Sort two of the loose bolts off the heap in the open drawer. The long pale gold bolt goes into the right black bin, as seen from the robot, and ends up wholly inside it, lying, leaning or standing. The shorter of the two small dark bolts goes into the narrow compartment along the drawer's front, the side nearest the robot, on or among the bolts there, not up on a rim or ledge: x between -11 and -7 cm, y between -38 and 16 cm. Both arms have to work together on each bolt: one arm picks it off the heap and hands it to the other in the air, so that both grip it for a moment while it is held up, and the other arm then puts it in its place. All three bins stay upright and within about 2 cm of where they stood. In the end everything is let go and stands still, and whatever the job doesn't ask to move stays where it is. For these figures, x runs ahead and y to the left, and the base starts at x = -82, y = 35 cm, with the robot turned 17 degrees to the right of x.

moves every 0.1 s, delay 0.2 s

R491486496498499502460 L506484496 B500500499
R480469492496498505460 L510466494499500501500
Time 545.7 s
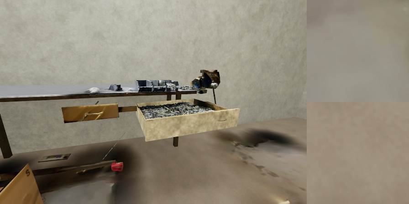C514 R607685376504568573600495500094e607642254 L405695367503567575600498498094e396645242 E500513

R478462492495498506460 L513460493498500501500
R477464492495498506462 L513460493498499500500
R477463492496498506474 L512460493498499500500
R477463491495498506490 L512460493
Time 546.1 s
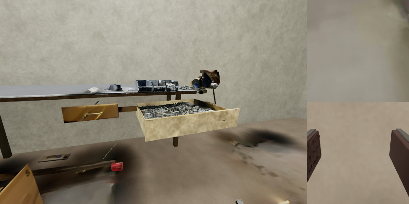C514 R600672372497574567600502503031e606640258 L410681363503569572600498498094e398644243 E500513

R477464491495498506500 L513462495499499501500
R486476496498499503500 L506474496499500500500
R486476496498499503500 L507475497499499501500e472476509
R489482496498499503500 L503480496500500501500e466476505
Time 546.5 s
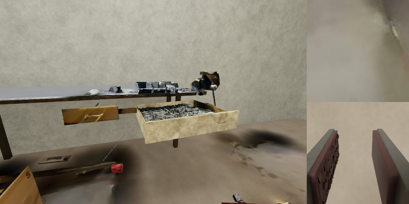C514 R593661369489578561599510505022e606636264 L418669360503571570600497499094e401641246 E500513

R485475496498499504500 L505474497500500502500
R489482496498499503500 L504480496499500500500
R486475496498499503500 L507472497500500500500e411447547
R489483496498499502500 L502479497500500500500e381434570
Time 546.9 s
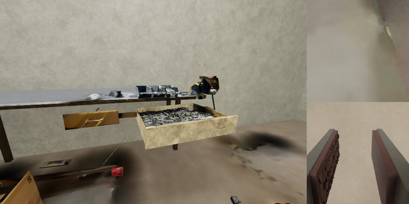C514 R592667368485579559599515506022e608641265 L425674360503571570600498498094e392642253 E500513

R485475496497499504500 L498473494499501504500e392407592
R480469492495498505500 L501467493498500505500e444413579
R486475496498499503500 L499470500501500503500
R486476495498499504500 L508472502501499501500
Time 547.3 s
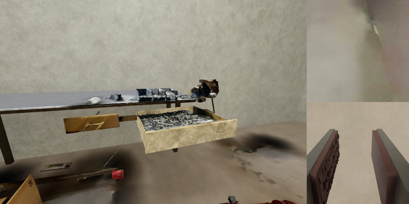C514 R583657362480582553598519506022e602632264 L422663354501574567600500499094e362619272 E500513

R489483496498499503500 L506479499500500500500
R486476496498499503500 L511473498500500500500
R489482496498499502500 L505477498500500499500
R486475495497499504500 L510473498500499500500
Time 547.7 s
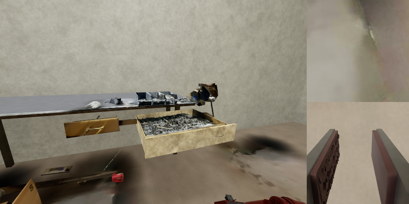C514 R575660362476583550597524506022e597633268 L424666355501575567600500498094e360617281 E500513

R490482496498499503500 L505478498500500500500
R486476496498499503500 L512472499500500499500
R489483496498499502500 L504478498500500500500
R485475496498499504500 L510473498500500500500
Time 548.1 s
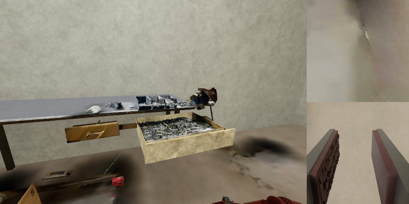C514 R574664363472585545596528508022e599635272 L427668354499576565600501501094e366621281 E500513

R489482496498499503500 L505478498500500499500
R486476495497499503500 L511473498500500500500
R490482496498499502500 L505478498500500500500
R486476496498499504500 L510472498500499499500
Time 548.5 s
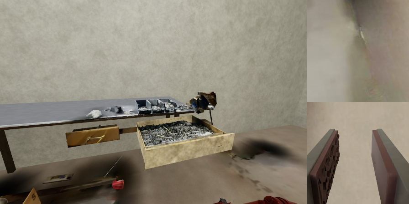C514 R570665357468585542594532506022e596634268 L431668351500577564600502498094e368623280 E500513

R489483496498499503500 L505479498499500500500
R486476495497499503500 L510473498499500500500
R490482496498499502500 L505478498500500499500
R486475496498499503500 L510472499500500499500
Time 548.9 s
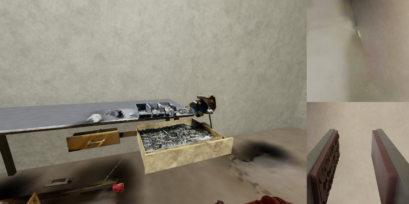C513 R566663359463585537593537508022e597632272 L435666350499578562600502500094e374623280 E500513

R489483496498500503500 L505479498500500500500
R486476495497499504500 L510473498500499500500
R490483496498499502500 L505479498500500500500
R487475496498499503500 L510472498500500499500
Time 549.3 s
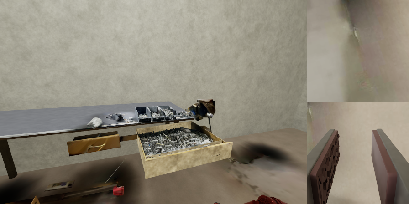C514 R561668351459585533591541507022e594635268 L437670344499579561600502499094e377629276 E500513

R490483496498499503500 L505478499500500500500
R486476496497499504500 L510473498500500500500
R489482496498500502500 L505479498500500499500
R486476495498499503500 L509472497
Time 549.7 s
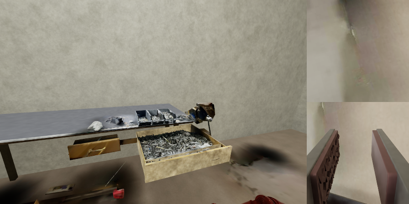C514 R556671348455584530589545505022e591637267 L440671343500580561600502497094e380633276 E500513

R481468492495498505500 L512464496499498502500
R486476495497499503500 L509472497499500499500
R486475495498499503500 L509471497
R481468491495498505500 L510463495499500500500e523480503
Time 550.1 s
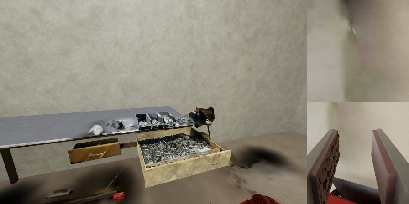C514 R550669349450583526586550506022e589636271 L446669341502580560600499497094e387634275 E500513

R477461491495498506500 L520458496496500499500
R478461491495498506500 L522458497495500499500
R478462491495498506500 L527458500494500499500e552485510
R478462491495498505500 L530459502492500499500e566491513
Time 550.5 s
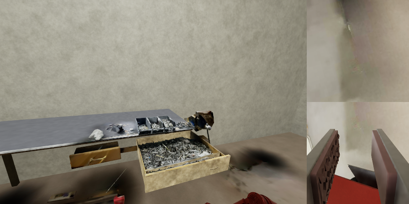C514 R543666343444581518582556504022e586635270 L451665337501584555600501497094e398636277 E500513

R477463490495498505500 L532462501492499499500
R478462491495498506500 L532462502492499499500
R478463491495498506500 L532461502492500499500
R478463491495498505500e493489517 L532461502492500499500
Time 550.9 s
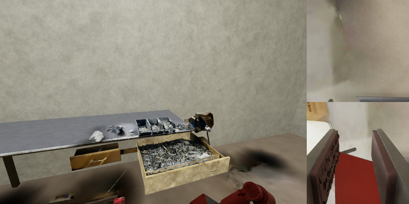C514 R535652340437577509577563501022e582630277 L465652338501590544600501497094e421629285 E500513

R478463490495498505500e494488517 L531461502491499499500
R479463490495498506500 L532461501491500500500
R486478495498499504500 L519476501496500500500
R495493500 L504490503
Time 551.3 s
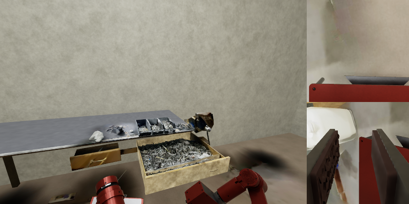C514 R526637336430572501572570497022e579626283 L479637337501595530600500497094e437617294 E500513

L499497501
R499498500 L500497501
R498498500 L500498501
R499499501 L500498502
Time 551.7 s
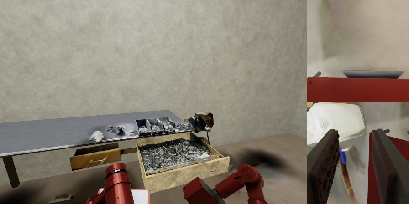C514 R524635335429571501571571498022e577624284 L480635337501595531600500497094e438611299 E500519

R499499500 L500498501
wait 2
E500691
E500691
E500649
E500579
E500521
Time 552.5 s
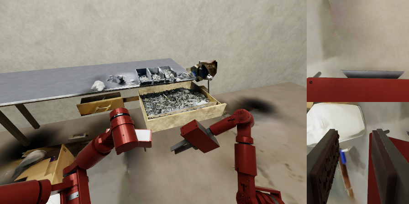C536 R521633330429571501571571498022e574622279 L477633332501595531600500497094e435609294 E500540

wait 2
B504498501
B508495503
B513493505
B515491506
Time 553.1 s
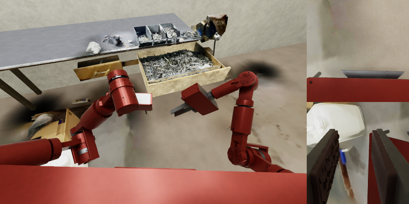C553 R523629330429571501571571498022e576618280 L478628332501595531600500497094e437605294 E500551

B516490506
B516490506
B516490506
B516490506
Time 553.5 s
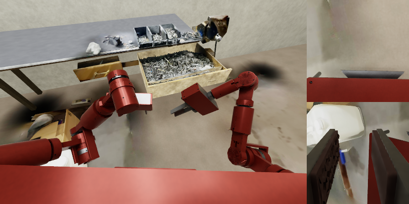C552 R523625332429571501571571498022e576614281 L478625334501595531600500497094e436601295 E500551

B516490506
B516490506
B516490506
B516490506
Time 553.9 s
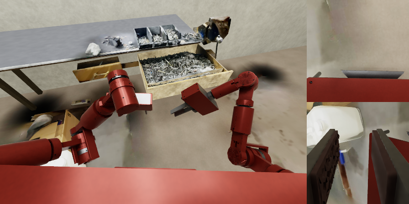C552 R521624335429571501571571499022e574613284 L477623337501595531600500498094e435600298 E500551

B516490506
B516490506
B516490506
B516489506
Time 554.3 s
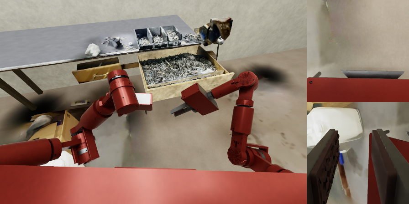C552 R523629332429571501571571499022e576618281 L478628334501595531600500497094e436605295 E500551

B516489506
B516489506
B516490506
B515490506
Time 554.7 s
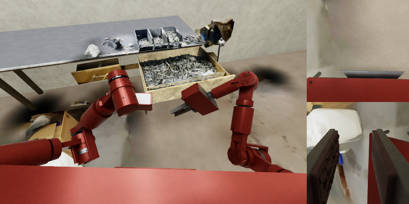C551 R524626336429571500571571500022e578615285 L479625337500595531600500499094e438602297 E500551

B515490506
B515490506
B516490506
B516490506
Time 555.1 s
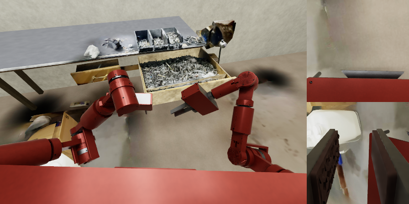C552 R524627332429571502571571497022e576616280 L480627335501595531600500496094e438603297 E500551

B516490506
B516490507
B516490507
B516490506
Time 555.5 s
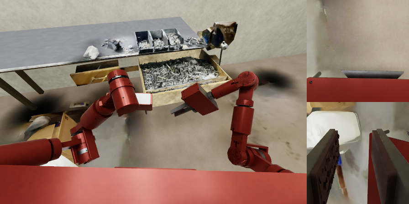C552 R526626333429571500571571500022e580616283 L482626334500595531600500499094e440603295 E500551

B516490506
B516490506
B516490506
B516490506
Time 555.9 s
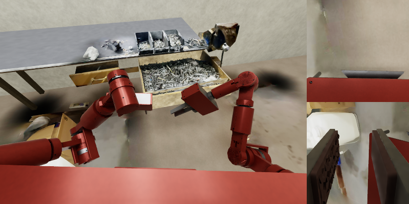C552 R523629331429571502571571498022e576618280 L479629333501595531600500497094e437605295 E500551

B516490506
B515490506
B515490506
B515490506
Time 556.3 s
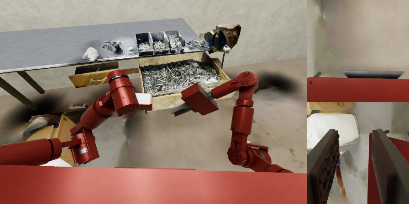C552 R525629328429571501571571498022e577618277 L480629330501595531600500497094e438605291 E500551

B516490506
B516489506
B516489506
B516489507
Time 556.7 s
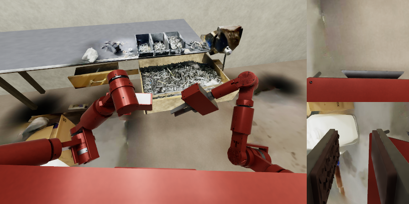C552 R524628335429571501571571498022e577617283 L479628337501595531600500497094e438604298 E500551

B516490506
B516490506
B516490506
B516490506
